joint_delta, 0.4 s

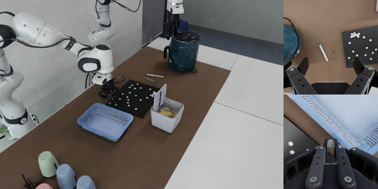R joints 19 4 19 -126 -6 132 85, 429 -70 98, 5 -2 -100, -67 -75 -2, 14. L joints -5 5 0 -85 -1 91 3, 586 392 371, 1 -1 -100, -9 -100 1, 87. Camera 1109 -836 943, -40 68 -62, 85 52 1

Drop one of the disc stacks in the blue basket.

R439519451520534489358486
